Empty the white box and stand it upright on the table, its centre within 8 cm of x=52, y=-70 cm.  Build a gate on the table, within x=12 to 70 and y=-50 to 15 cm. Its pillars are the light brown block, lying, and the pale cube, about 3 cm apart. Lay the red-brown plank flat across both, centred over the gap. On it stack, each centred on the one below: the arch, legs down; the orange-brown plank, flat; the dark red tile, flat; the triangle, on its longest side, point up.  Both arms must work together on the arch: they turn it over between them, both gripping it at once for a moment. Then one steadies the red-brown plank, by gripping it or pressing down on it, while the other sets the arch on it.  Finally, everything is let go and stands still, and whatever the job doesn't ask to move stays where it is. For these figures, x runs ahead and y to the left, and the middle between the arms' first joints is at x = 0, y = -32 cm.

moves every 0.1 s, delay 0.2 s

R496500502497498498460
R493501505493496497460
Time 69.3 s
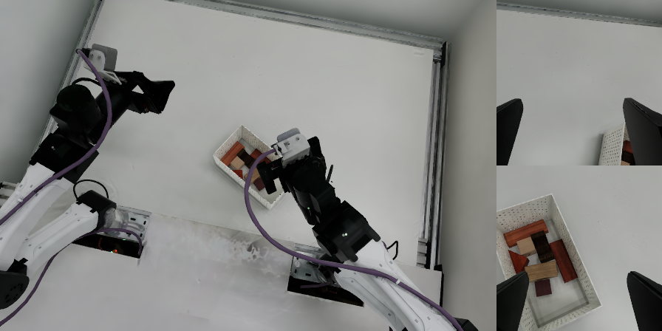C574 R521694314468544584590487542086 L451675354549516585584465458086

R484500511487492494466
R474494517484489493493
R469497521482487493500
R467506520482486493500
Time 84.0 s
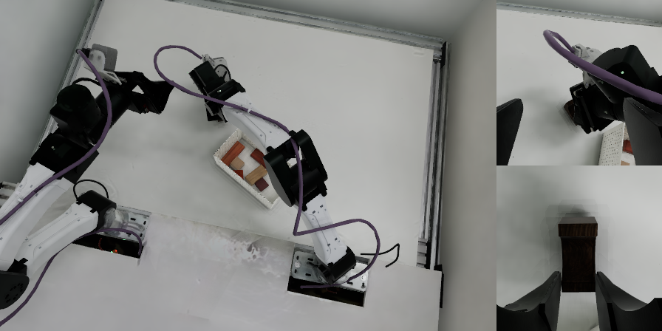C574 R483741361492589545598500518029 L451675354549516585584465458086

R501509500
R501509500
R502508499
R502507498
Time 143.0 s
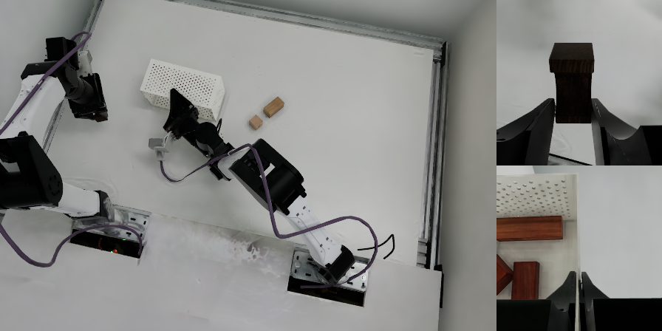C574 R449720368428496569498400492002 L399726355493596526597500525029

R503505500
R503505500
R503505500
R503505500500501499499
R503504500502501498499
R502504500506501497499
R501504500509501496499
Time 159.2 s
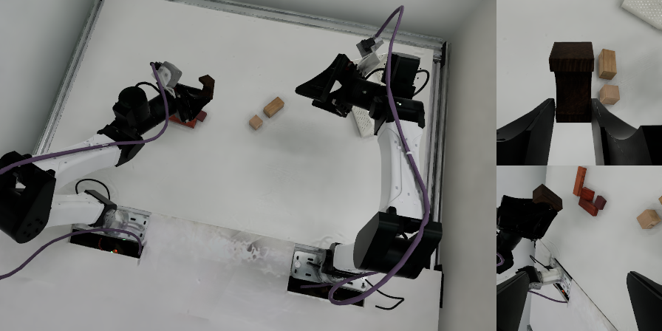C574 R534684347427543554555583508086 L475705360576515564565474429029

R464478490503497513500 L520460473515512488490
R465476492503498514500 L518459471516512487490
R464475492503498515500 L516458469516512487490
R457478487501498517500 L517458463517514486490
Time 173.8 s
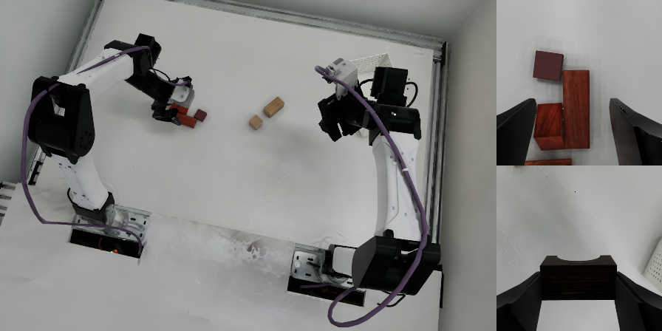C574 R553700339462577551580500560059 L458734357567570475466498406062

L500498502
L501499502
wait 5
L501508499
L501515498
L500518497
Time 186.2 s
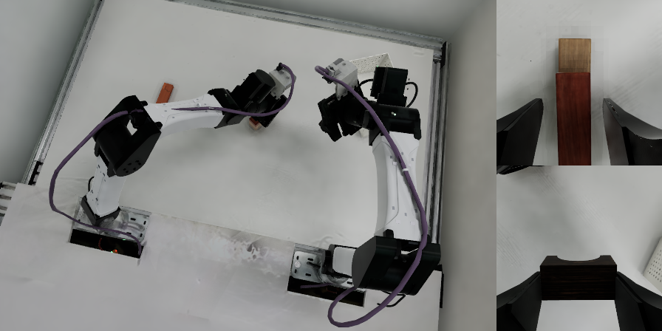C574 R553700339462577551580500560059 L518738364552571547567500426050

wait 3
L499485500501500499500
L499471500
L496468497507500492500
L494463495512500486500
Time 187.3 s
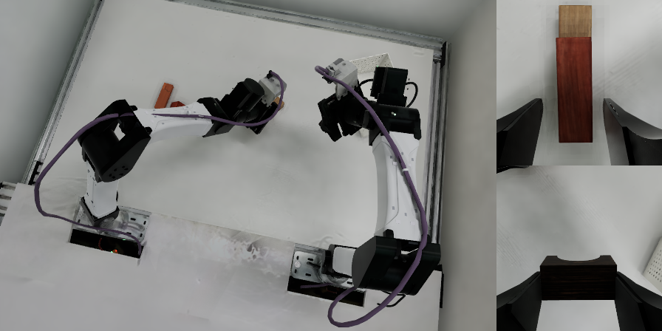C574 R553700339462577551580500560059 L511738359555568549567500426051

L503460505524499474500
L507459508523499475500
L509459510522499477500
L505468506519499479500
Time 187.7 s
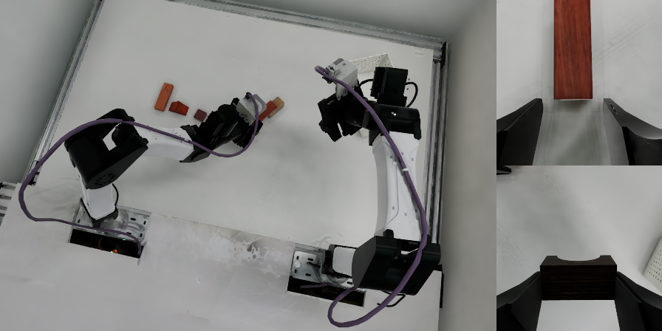C574 R553700339462577551580500560059 L506740354565548558567500426051

L501479503515499484500
L501487503512499489500
L501490503509499492500
L501492503508499494500
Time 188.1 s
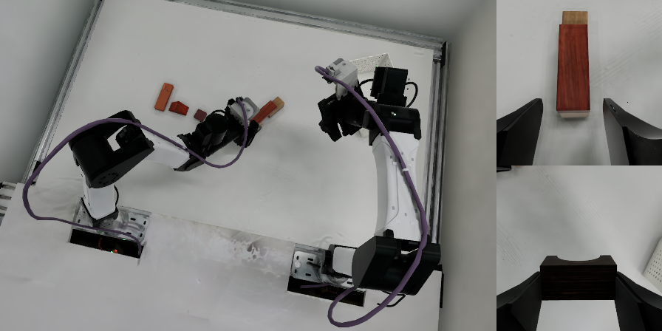C574 R553700339462577551580500560059 L507737355571532563567499426051

L499495503506499495500
L498498502505500496500
L497497501504500497500
L497494501504500497500
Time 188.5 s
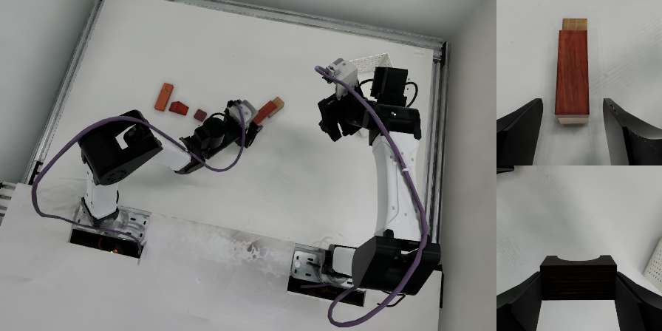C574 R553700339462577551580500560059 L508737355572526564567499426051

L497492501504500498500
L497493502504500498500
L497493501504500498500
L497494501504499498500
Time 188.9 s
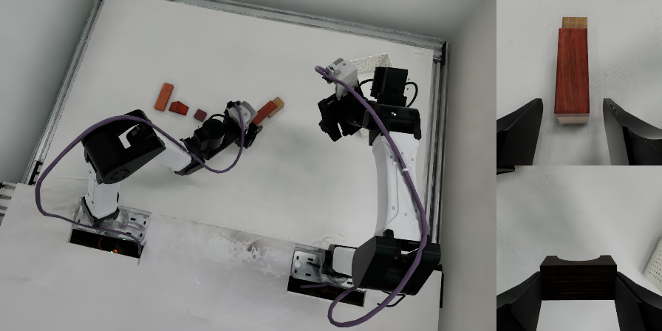C574 R553700339462577551580500560059 L508737355572525565567499426051

L498495502503499499500
L499495502
L500497502
L499498501
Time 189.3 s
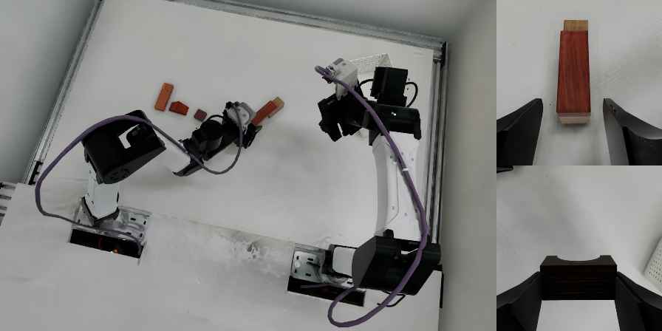C574 R553700339462577551580500560059 L507736355572523565567500426051

hold
hold
hold
R494500504 L500502498
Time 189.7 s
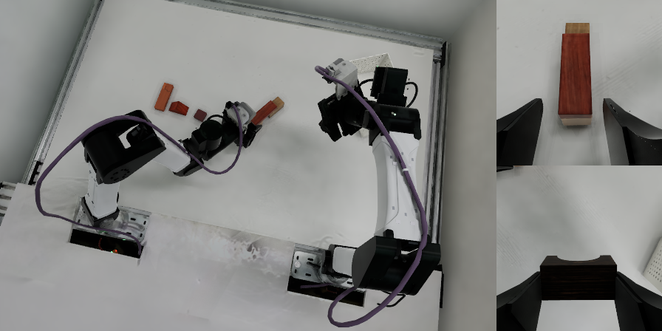C574 R553700339462577551580500560059 L507736355572522566567501426051

R487500508499499500490 L500504497
R476500515499498499490 L501504497
R465500522498498499490 L501503497
R463498527498499498490 L502504497
R463497528499500498490 L501504497
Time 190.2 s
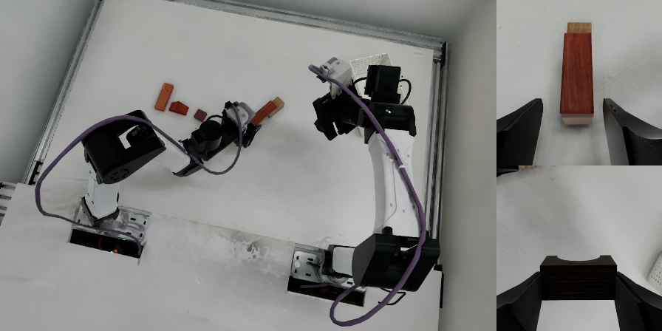C574 R547701341460578548578501563059 L507736355572522566568501427051

R465498528 L501505497
R464499528499502498490 L501505497
R474499522499503498490 L501505498
R475504522500502498490 L500503498
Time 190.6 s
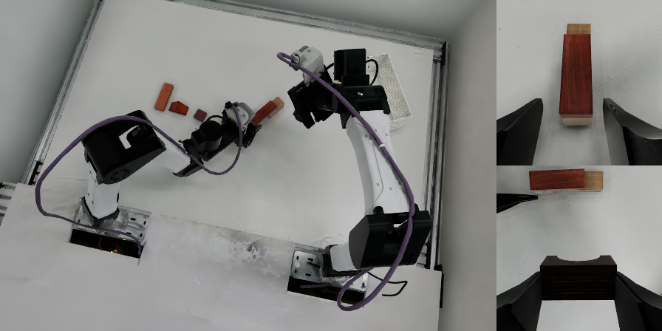C574 R534702348459580544575501566059 L507736355572522566568501426051

R475511520499502498490
R469515524
R472513523500501498490
R476519521
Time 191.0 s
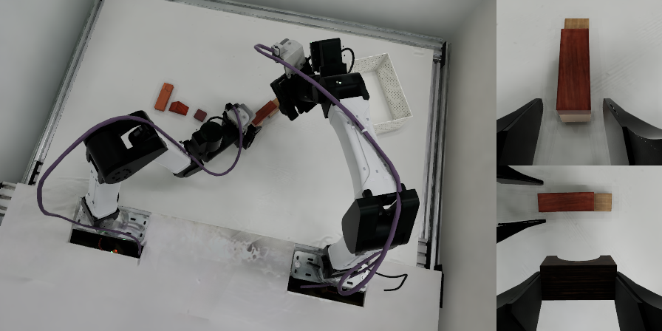C574 R526705354460581542574502567059 L507737355572523566567501426051

R480522520501502498490
R480525520
R481526518501501499490
R486524514
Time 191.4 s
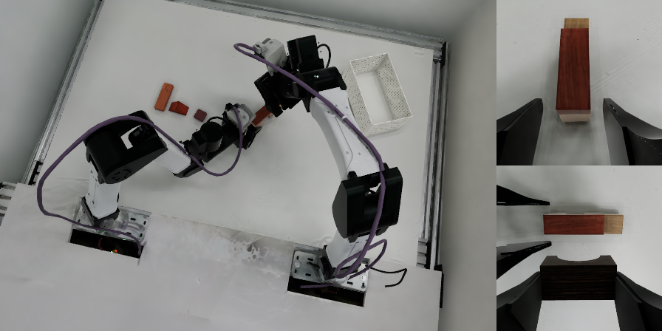C574 R519712358461583540573502568059 L507737355572523566567501426051

R492520510
R496519507
R498521503
R498522501
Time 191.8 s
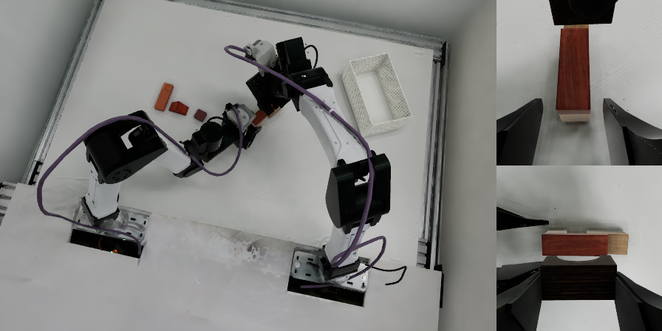C574 R515717361460582541573501569059 L507737355572523566567501426051

R498521501
R498520500
R498517499
R499517498
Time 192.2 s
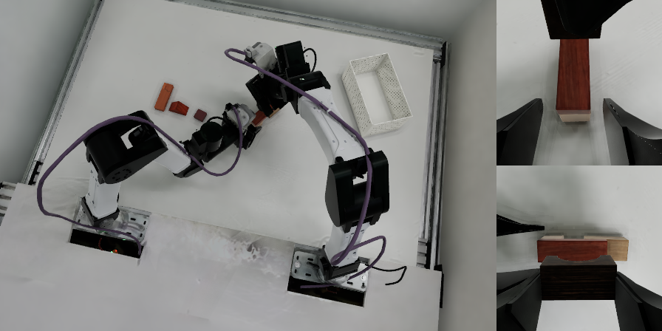C574 R515720362460581542573501569059 L507737355572523566567501426051

R499517498
R499517497498501498490
R499515497498501498490 L501499500500501499463
R499513497498501498490 L501499501500501499463
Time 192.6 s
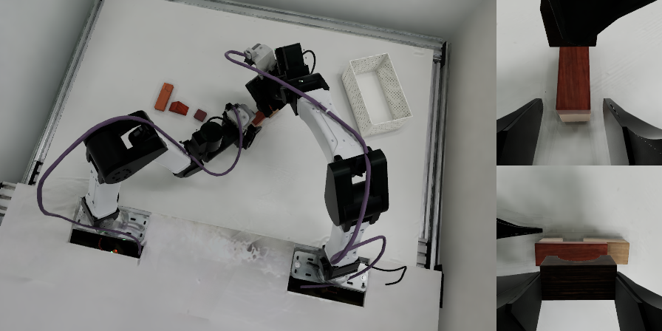C574 R515723362460581542573500568059 L507737355572523566567501426051

R499512497498501498490 L500499501500500499474
R499512497498501498490 L500499501500500500486
R500512496498501498490 L500499501500500500486
R500511496498501498490 L500499501500500500486
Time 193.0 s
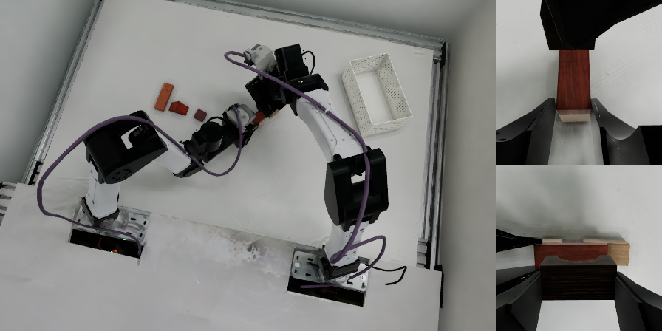C574 R515723363460581543573500568059 L507737355572523566567501426028

R500507497
R500502500
hold
hold
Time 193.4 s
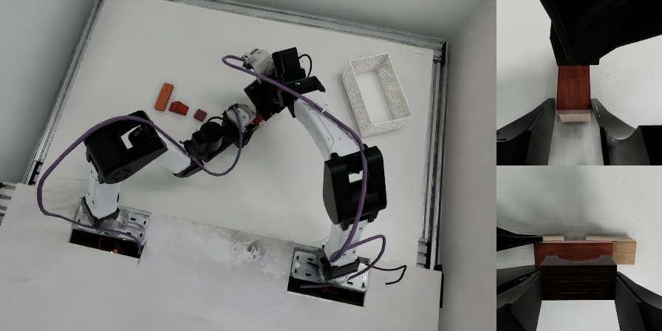C574 R515726361462583541573500568059 L507737355572523566567501426028

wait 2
R499505500
R497510500499500501490
R497510499
R496512499
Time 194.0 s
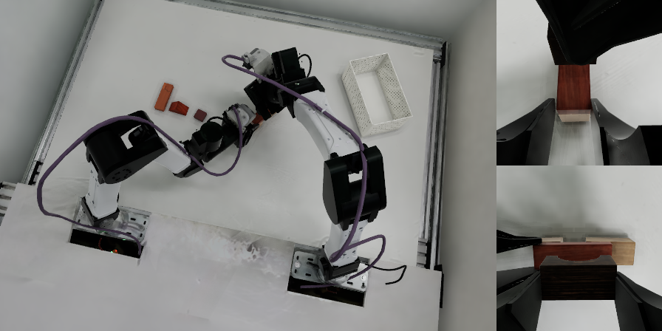C574 R515727362462583542574500568059 L507737354572523566567501426028

R495511499
R495510500
R495510500
R497508500
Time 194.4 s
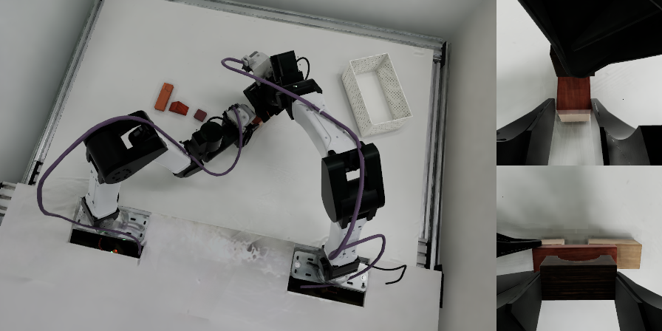C574 R514730361462583541574501568059 L507737354572523566567501426028

R498507501
R498508501
R499507501
R499506500
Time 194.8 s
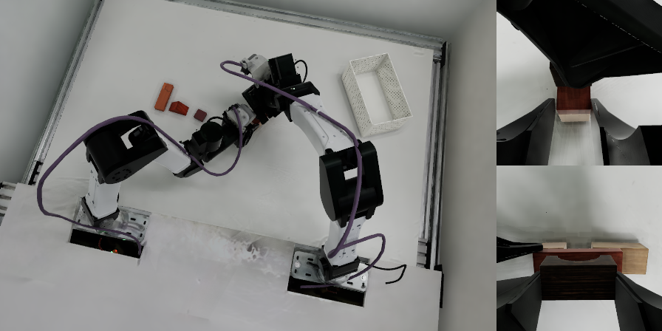C574 R513732361462583541574501568059 L507737354572523566567501426028

R499503500
hold
hold
hold
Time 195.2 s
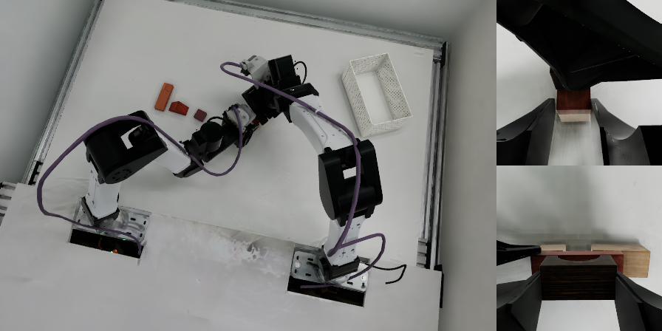C574 R513734361462583541574501568059 L507737354572523566567501426028

hold
R499503499
R499504498
R500504498
R500502499
R500502498
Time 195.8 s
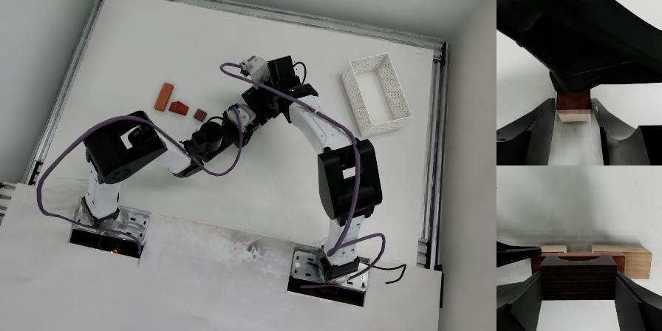C574 R513734361461582541574501568059 L507737354572523566567501426028

R501502498
R501502498
R501502498
R501502498
R501502498
R501502498
R501501498
R501501498
R500501498
R500501498
R501502498
R501501498
R500501498
R500501498
R500501498
R500501498
R501501498
R500501498
R500501498
R500501498
R501501498
R501501498
R501501498500500500514
R500501498500500500510
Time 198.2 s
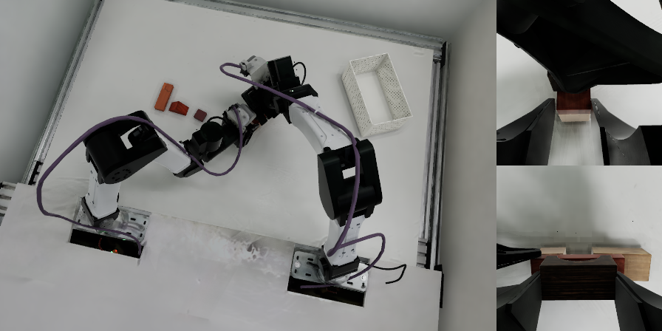C574 R513734362461582542574500568059 L507737354572523566567501426029

R500501498500500500509
R499496503
R498495503
R499496503
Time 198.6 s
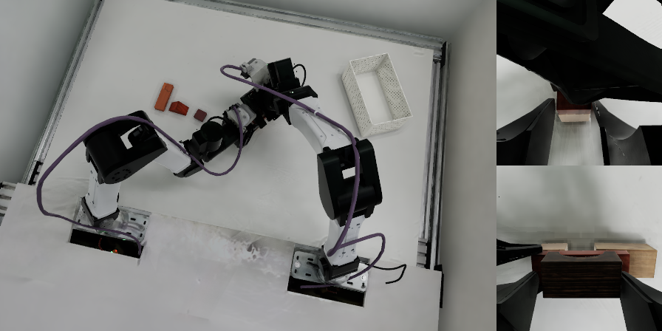C574 R513736360462583540574501567069 L507737354572523565567501426029

R499496503
R499496503
R499496503 L500500500500500499518
R499496503 L500500500500500499518
R499496503 L500500500500500499516
R499496503
R499496503
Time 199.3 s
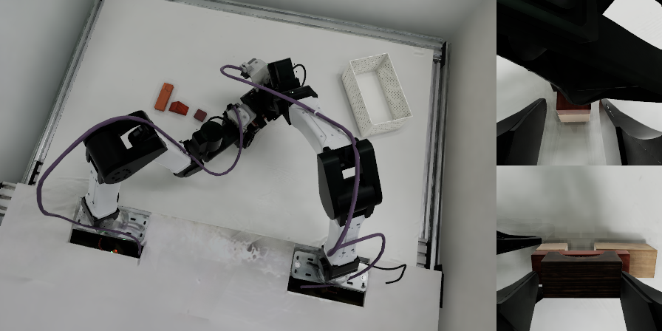C574 R513736360462583540574501567069 L507737355572523566567501426045

R499496503
R499496503 L499502499
R499496503 L499503499
R499496503 L499503499
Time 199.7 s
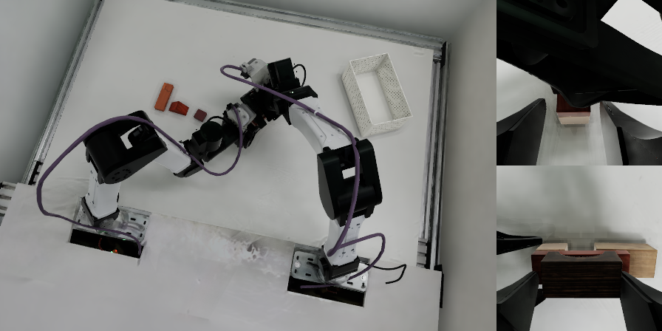C574 R513736360462583540574501567069 L508736355572522566567500426045

R499496503 L488501489
R499496503 L477498480
R504485497 L467491473499500502506
R510473490 L465481472500499501506
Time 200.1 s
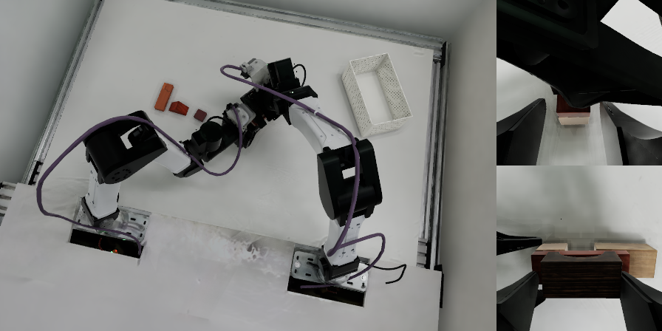C574 R513736360462583540574501567069 L506737354572522566567500426045

R510474490 L478480480
R518463481 L476480494495496504500
R524460474 L470485507488493510500
R530469475497501500500 L458495516483490514500
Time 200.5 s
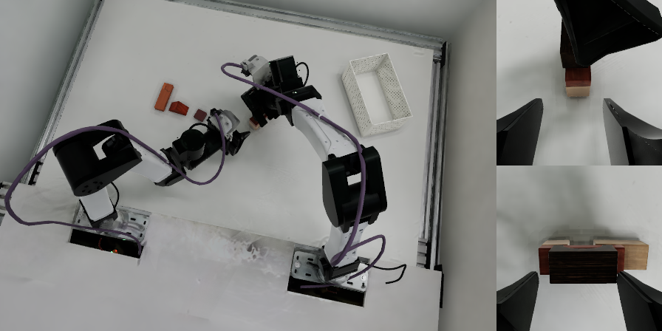C574 R513729360460581543573500568069 L499728348573519566567499426051

R532476482499503502500 L453504522481488515500
R530488488500503503500 L454521521480490517500
R533493491501503504500 L454536515477492519500
R537489496503503505500 L454533513477493518500
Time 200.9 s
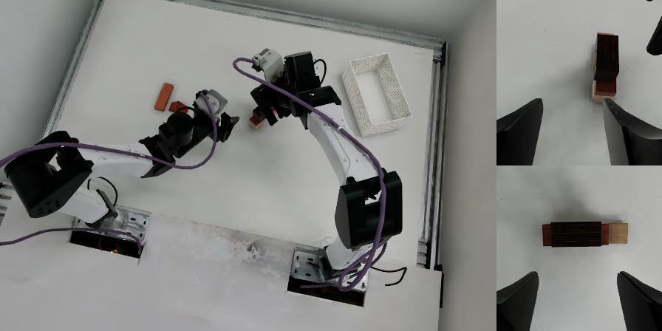C574 R519716356459578548575499567069 L489718354566526571574495433051

R541479501507504506500 L455522514479493515500
R529480504507503505500 L469513507484496511500
R528479504508502505518 L470512506485496510500
R528481504508501506518 L469513506484496510500
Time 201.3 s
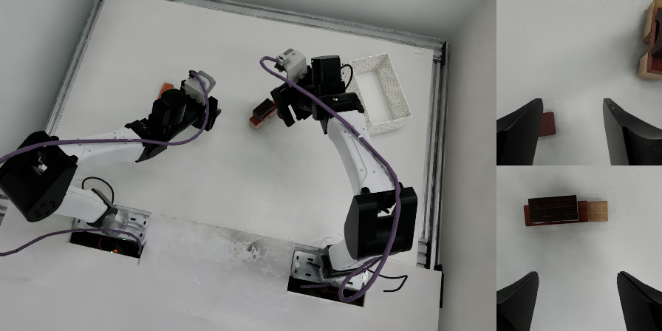C574 R531712355458574552578500562069 L476723362553546571581495442051

R535480504509502507513 L462512512483494511500
R531483504508503505500 L467510510486494510500
R530480505509502505500 L468513508485495510500
R529479505509501506500 L467518505483496512500
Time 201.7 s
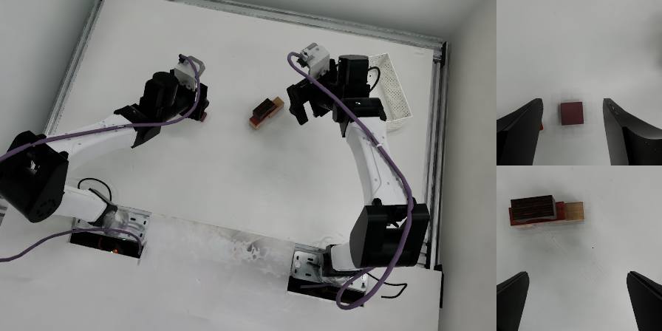C574 R542705356457567561582500558086 L466722369544557570587493451051

R535477505509502507500 L461519510481495513500
R531481505508502506500 L465519507484496512500
R526481504508502506500 L464520505482496512500
R519480504509501506500 L464521503481497512500
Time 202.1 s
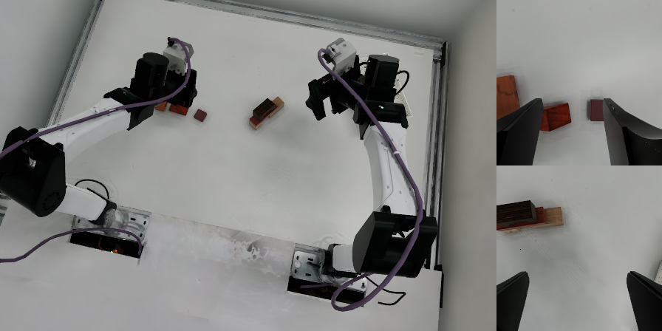C574 R552699357456559568584501554086 L457722375535566567591494458051

R520480504509501506500 L462519508480496512500
R519484504508502505500 L467517505483496511500
R513490502505501504500 L474523497484498510500
R506496501503500503500 L480528491485499509500
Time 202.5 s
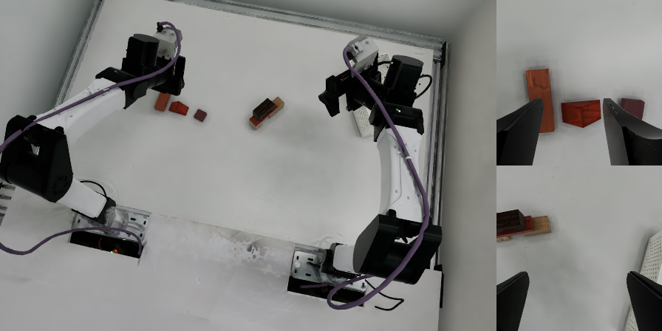C574 R556695359455552572585500553086 L449723380527574562593495465051

R503499500 L481530492486499508500
R504500500 L481527495488499508500
R505500499 L483522497490499507500
R506500499 L486518497491500507500
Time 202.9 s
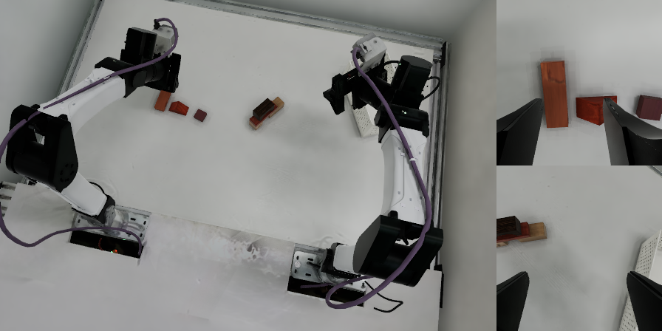C574 R558693359454549574584499553086 L445727381522580555595496468051

R505500499 L486517497492499506500
R503500499 L486518497492499506500
L487516495492499506500
L488516495492500506500
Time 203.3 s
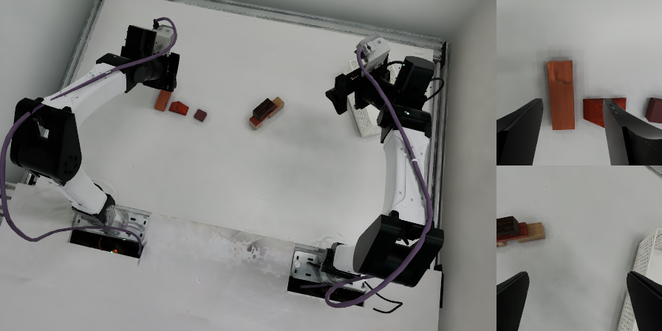C574 R559692359454548575585500553086 L443730382520583553595497469051

L489515494493500506500
L489514494493500505500
L489513493494500505500
L490512493494500505500
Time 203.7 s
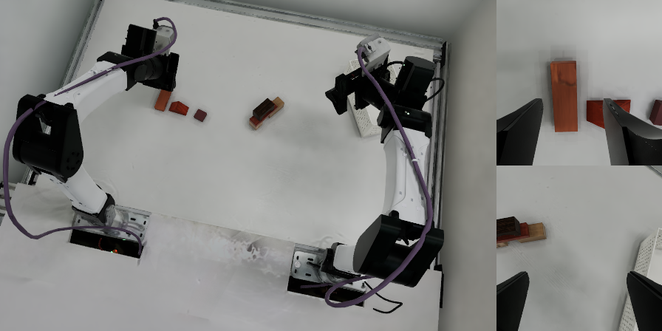C574 R559692359454548574585500553086 L442731383519584551595497470051

L491511493494501505500
L491511493494501505500
L492510494495501505500
L493507495496500503500
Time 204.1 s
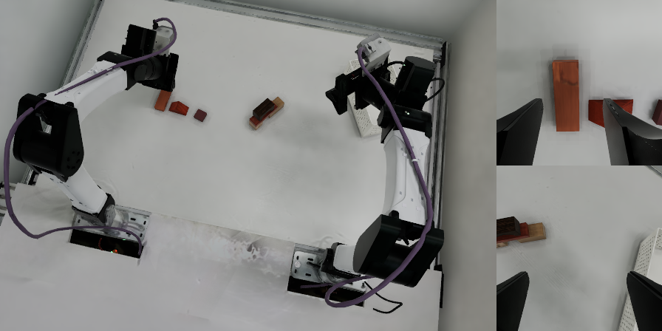C574 R559692359454548574585500553086 L441732383518585550596498470051

L496503497
hold
hold
hold
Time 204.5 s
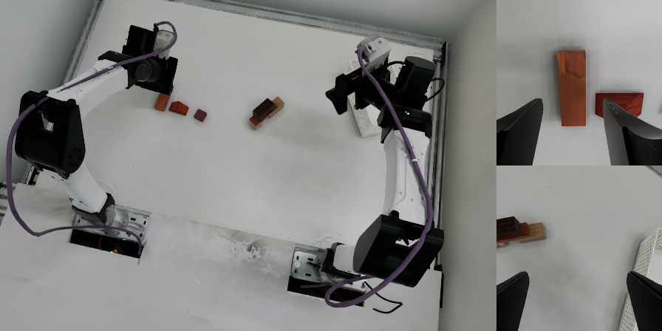C574 R559692359454548574585500553086 L439735381515588546595500470051

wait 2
L500509501
L500516501
L500519501
L499522500
L498522497
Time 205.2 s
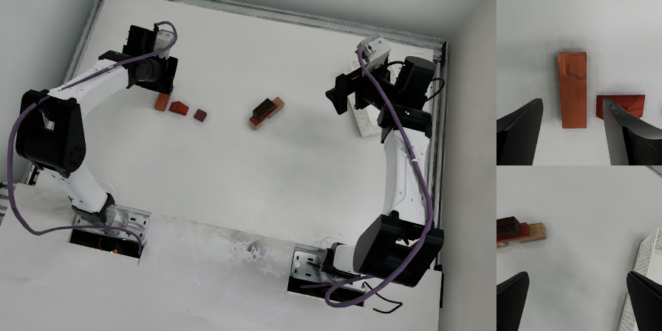C574 R559692359454548574585500553086 L439736382515587546595500470051

L498522496
L498520496
L498518496
L498516496
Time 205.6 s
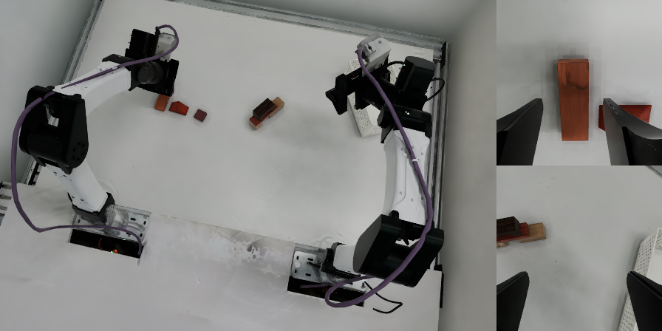C574 R559692359454548574585500553086 L439741382515587546596500471051

L498516496
L499516496
L499515495
L498513494
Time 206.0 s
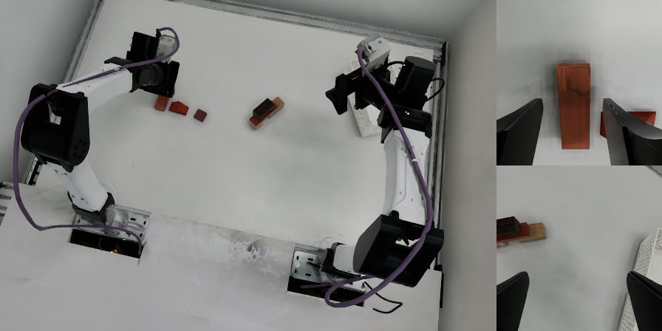C574 R559692359454548574585500553086 L439743383515587547596500471051

L498511493
L498509493
L498509493
L498509493
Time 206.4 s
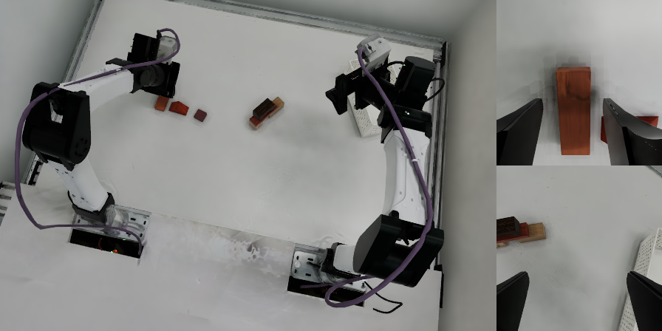C574 R559692359454548574585500553086 L439744383515587547596500471051

L498509493
L498508494
L499504498
hold
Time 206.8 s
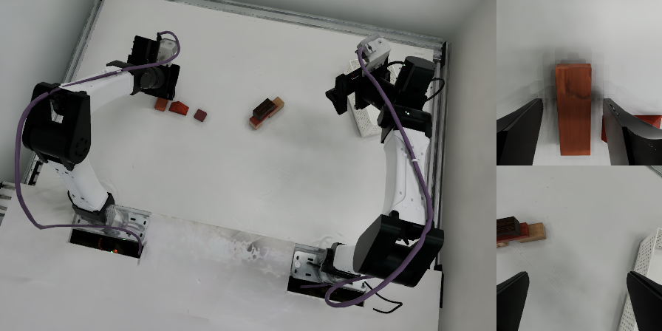C574 R559692359454548574585500553086 L439746382514587546596500471051

hold
hold
hold
hold
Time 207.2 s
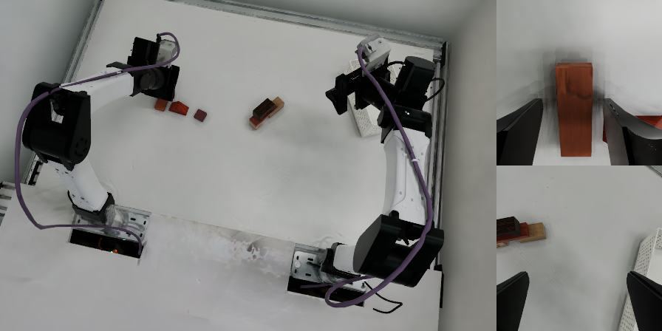C574 R559692359454548574585500553086 L438746382514587547596500471051

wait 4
L500500499500500500462
L500500499500500500462
L500500499500500500473
L500500499500500500485
